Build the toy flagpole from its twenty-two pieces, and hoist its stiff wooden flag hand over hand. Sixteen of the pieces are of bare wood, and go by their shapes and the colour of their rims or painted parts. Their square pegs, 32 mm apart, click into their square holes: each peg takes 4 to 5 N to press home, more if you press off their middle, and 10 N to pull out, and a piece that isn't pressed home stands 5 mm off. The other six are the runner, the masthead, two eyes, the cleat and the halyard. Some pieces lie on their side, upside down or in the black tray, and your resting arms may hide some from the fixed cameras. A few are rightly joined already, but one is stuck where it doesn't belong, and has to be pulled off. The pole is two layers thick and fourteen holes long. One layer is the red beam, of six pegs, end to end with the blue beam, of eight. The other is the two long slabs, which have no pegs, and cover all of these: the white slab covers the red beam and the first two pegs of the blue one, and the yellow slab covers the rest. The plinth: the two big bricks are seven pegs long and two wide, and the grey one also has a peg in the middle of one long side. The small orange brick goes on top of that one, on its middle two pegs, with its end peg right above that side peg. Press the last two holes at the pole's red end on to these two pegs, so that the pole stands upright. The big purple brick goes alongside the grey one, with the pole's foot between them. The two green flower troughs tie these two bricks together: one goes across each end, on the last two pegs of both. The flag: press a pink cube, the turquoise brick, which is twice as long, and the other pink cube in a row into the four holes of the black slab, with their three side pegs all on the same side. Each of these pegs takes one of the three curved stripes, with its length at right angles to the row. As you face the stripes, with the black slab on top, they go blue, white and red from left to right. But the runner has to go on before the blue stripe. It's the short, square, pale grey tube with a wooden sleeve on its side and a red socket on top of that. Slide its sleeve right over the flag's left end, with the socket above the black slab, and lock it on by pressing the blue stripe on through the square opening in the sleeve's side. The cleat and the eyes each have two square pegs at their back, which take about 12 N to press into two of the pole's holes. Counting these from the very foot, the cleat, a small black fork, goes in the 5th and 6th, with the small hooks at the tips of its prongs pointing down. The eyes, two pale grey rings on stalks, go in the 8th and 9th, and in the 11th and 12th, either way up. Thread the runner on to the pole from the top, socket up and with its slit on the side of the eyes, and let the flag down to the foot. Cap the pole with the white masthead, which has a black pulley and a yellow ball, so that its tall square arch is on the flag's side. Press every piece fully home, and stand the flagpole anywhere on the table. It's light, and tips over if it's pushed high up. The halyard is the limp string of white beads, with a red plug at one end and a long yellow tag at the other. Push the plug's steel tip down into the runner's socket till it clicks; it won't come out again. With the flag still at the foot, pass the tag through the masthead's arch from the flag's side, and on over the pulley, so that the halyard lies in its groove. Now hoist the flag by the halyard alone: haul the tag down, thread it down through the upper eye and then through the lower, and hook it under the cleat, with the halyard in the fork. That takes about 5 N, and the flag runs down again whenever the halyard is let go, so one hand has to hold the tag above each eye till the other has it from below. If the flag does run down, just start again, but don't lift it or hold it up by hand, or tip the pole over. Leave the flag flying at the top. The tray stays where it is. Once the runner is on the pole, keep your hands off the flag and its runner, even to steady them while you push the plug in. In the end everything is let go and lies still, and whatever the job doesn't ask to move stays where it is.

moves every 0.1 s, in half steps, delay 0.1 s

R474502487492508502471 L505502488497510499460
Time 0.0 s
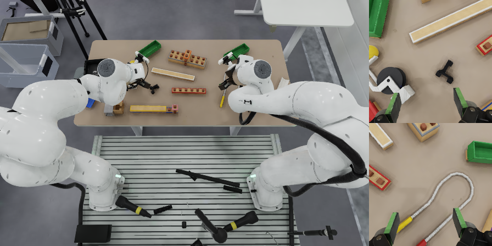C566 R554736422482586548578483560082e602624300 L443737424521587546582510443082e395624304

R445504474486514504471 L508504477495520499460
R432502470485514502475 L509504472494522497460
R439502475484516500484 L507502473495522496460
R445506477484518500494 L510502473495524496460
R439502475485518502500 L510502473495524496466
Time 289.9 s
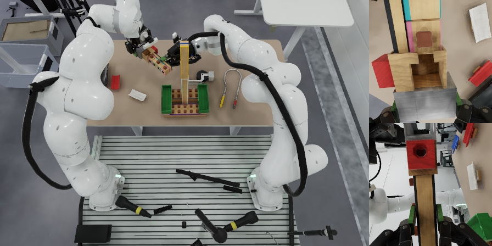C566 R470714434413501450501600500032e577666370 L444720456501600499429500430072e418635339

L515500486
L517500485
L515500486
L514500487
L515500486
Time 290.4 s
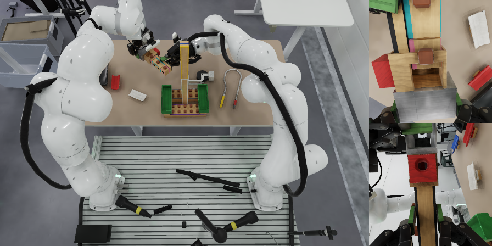C566 R470714434413501450501600500032e577666370 L447720453501600499429500430072e417634337

L515500486
L515500486
L514500487
L509500492
L508500493
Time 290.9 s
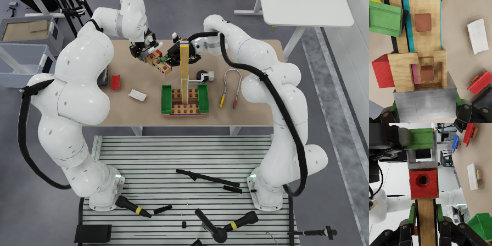C566 R470714434413501450501600500032e577666370 L450720450501600499429500430072e416633335

L509500492
L510500490
L506500494
L507500496
L504500500
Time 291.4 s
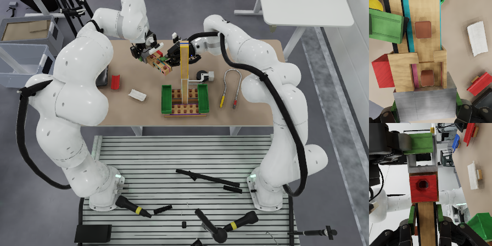C566 R470714433414501450501600500032e577666370 L451720449501600500429501430072e416632334

L501500502
hold
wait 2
L504502500
hold
hold
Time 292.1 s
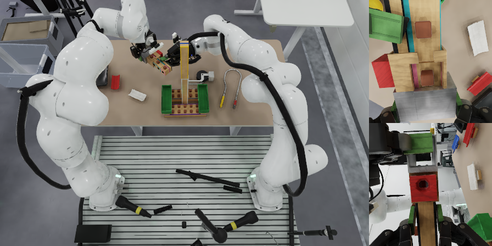C566 R470714434413501450501600500032e577666370 L450720449501600500429501430072e416632334

hold
hold
L502500499500500500514
L502500499500500500510
L502500499500500500510
L500500500500500500506
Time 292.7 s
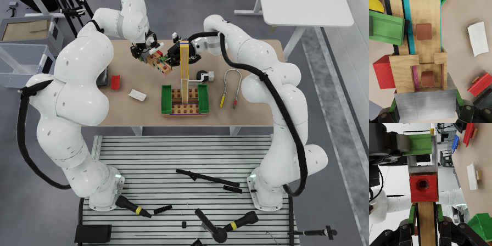C566 R470714434413501450501600500032e577666370 L451720449502600499429501430079e416632334

L494500501
L496500500
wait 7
L497470499
L495440499500498500500
L495430496
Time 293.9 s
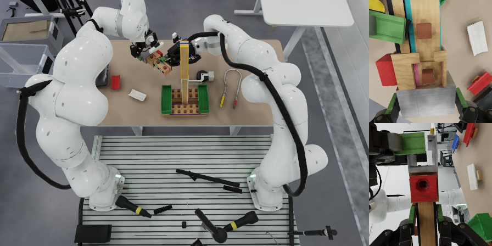C566 R470714434413501450501600500032e577666370 L451716449502600500429501430082e415632333

R496498498 L475460485498482501484
R493498495498502501490 L456488477500464500484
R495498496 L445496469500462500486
L447492468502464499495
L451498471501462502500
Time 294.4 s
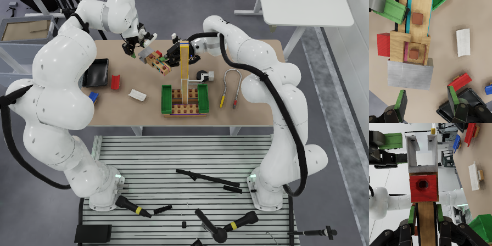C566 R469714433413500450500600499032e577665369 L441708444502600499448501414066e406628328

L451498471500462500500
L448496470500462500500
L446496471500462500500
L448498470500462500500
L451498471500462500500
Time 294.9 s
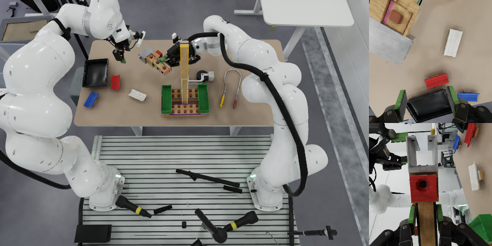C566 R469714433413500451500600500032e577665369 L427707436502600500482500402066e394625320

L448502470500462500500
L450504469501462502500
L448512470501464502500
L451514471500464500500
L449522472500462500500
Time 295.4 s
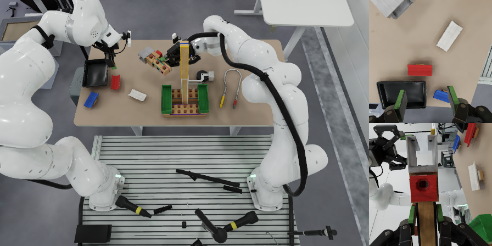C566 R469714433413500451500600500032e577665369 L413709428502600500518500402066e384625312

L450524474501462502500
L452532473503462501500
L450538474502462499500
L469524483502478499500
L471524487501480502500
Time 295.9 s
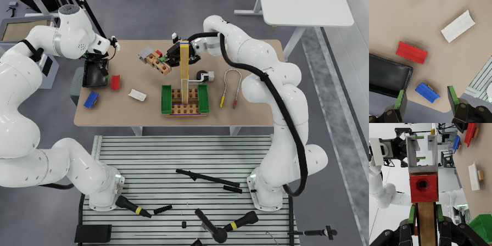C566 R469714433413500451500600500032e577665369 L400716421502600501550499414066e378626304

L464532482499470503500
L465532483500478500500
L468530484502478499500
L460534479501470502500
L465532483501478502500
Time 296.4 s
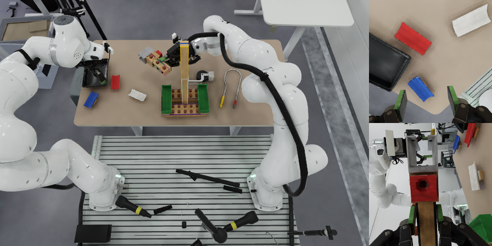C566 R469714433413500451500600500032e577665369 L391724417502600501569499427066e376626301

L468530484502476499500
L461532481500468500500
L465532483501478502500
L469530486503480501500e511498491
L470526485500474500500e513498495
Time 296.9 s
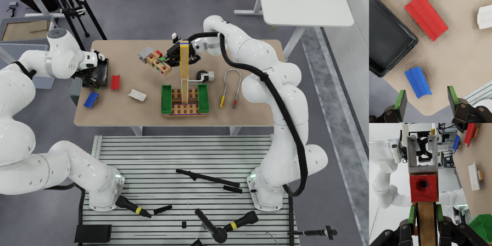C566 R469714433413500451500600500032e577665369 L382733412501600501583500445066e376626298

L465530483500476500500
L483516494500488500500
L486512496501490502500
L481514495501486502500
L480518493501488502500
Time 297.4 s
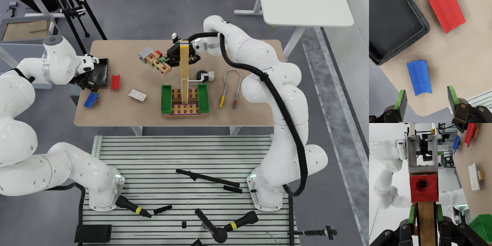C566 R469714433413500451500600500032e577665369 L376739408501600501591499459066e377626297

L486514496500490500500
L487508498500492500500
L487508498500492500500
L487510498500492500500
L489510497501492502500
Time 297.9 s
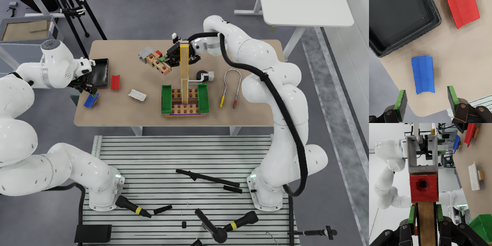C566 R469714433413500451500600500032e577665369 L373742406501600501594499467066e378626297

L490508499501494502500
L493504500
L497500502
L498498504
L498498504
L497498502
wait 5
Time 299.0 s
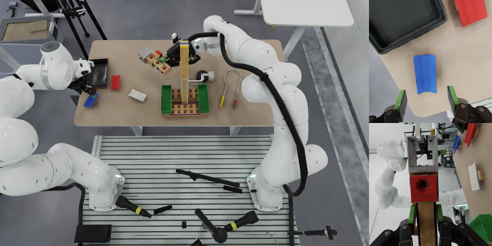C566 R469714433413500451500600500032e577665369 L371743406501600502595500470066e378626297

hold
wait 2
L499522503
L500540504
L501542506502502499500
L505530504
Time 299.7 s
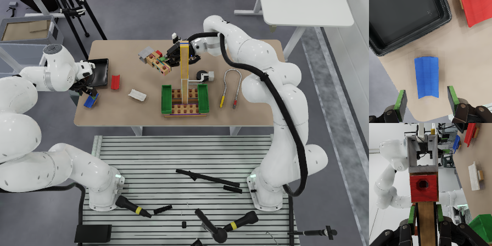C566 R469714433413500451500600500032e577665369 L371748406500600501595501470066e379625301

L503520501
L501522502
L502520503
L504512502
L503510501
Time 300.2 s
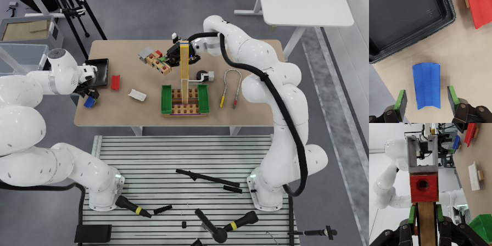C566 R469714433413500451500600500032e577665369 L371753407500600502595501469066e381625305

L503512501
L501516502
L504516502
L501508502499502498460
L503502501499502498460
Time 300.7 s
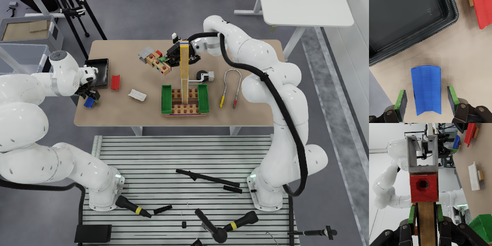C566 R469714433413500451500600500032e577665369 L371756407500600502595500469065e382625308

L501500502501500497460
L503500501502500499460
L503500501502500499460
L502502499500500500460
L502502499500500500460
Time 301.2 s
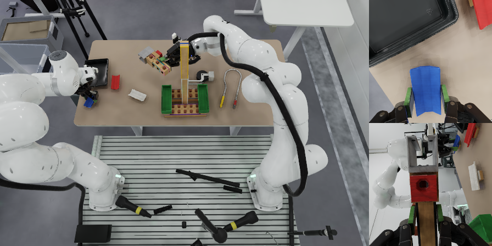C566 R469714433413500451500600500032e577665369 L371756407500600502595500468044e382625308

L502502499500500500460
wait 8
L514456504
L526412508499504498490
L555394519500510500490
L572418525500512500490
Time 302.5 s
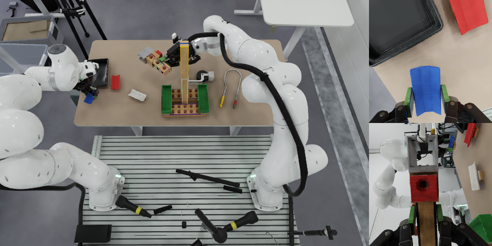C566 R469714433413500451500600500032e577665369 L375745409501600502594500466044e380625303

L591442533498512501490
L586436536497512499490
L580426534500512500490
L583428531500512500490
L585434531499512498490
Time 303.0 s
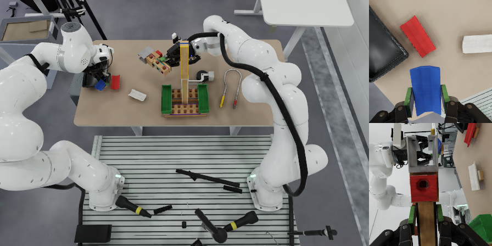C566 R469714433413500451500600500032e577665369 L398727417501600502589501455044e381625303

L586432536497512499490
L571446530498512501490e535496528
L560456523498510501490
L552464521499508498490
L534472515499506498490
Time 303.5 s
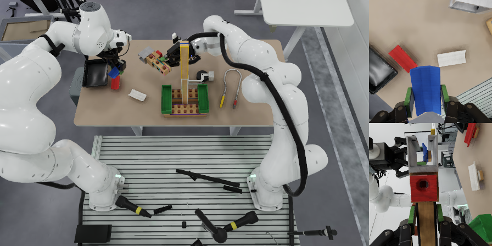C566 R469714433413500451500600500032e577665369 L418714424500600502584501446044e388624309

L539472515499506498490
L548470519499508498490
L562462524500510500490
L542474517498506501490
L537476516499506498490
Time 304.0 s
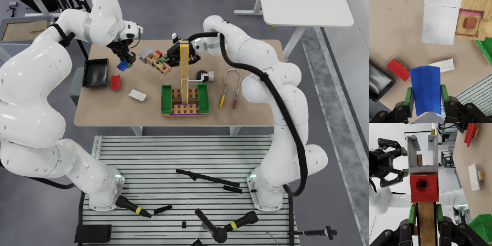C566 R469714433413500451500600500032e577665369 L431707429500600502580501440044e394625315

L545470518499508498490
L562464524500510500490
L545476518498506501490
L538476517499506498490
L540470516499508498490
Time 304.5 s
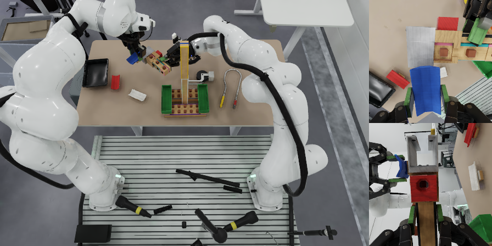C566 R469714433413500451500600500032e577665369 L443702434500600502576501435044e401626321

L549468518499508498490
L541478515498506501490
L522484510
L517494506499504498490
L519504505
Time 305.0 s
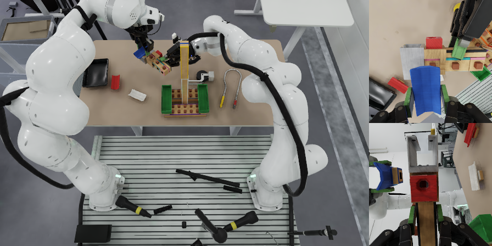C566 R469714433413500451500600500032e577665369 L452697437500600501572501431044e406627326

L518506508
L516502507500504500490
L513498506
L512500505
L512500505
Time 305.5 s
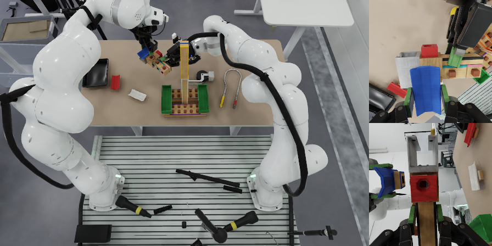C566 R469714433413500451500600500032e577665369 L456699439500600501571501429044e408628328

L514500504501502497490
L509498504
L504496502
L500496500
L500496500
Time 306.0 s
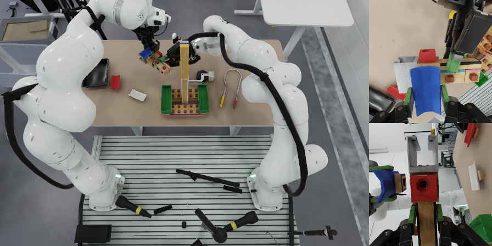C566 R469714433413500451500600500032e577665369 L458700439501600501570500429044e410629329

L500496500
L500494500
L500494500
L500496500
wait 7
L500508500
L498518501497502499490
L499522503
L500518504
L503510505
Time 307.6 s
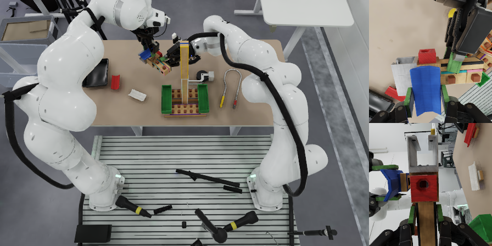C566 R469714433413500451500600500032e577665369 L458703439502600500569499428044e410629329

L501506506
L498504504
L496504500
L496502498
L497502495
L500502496
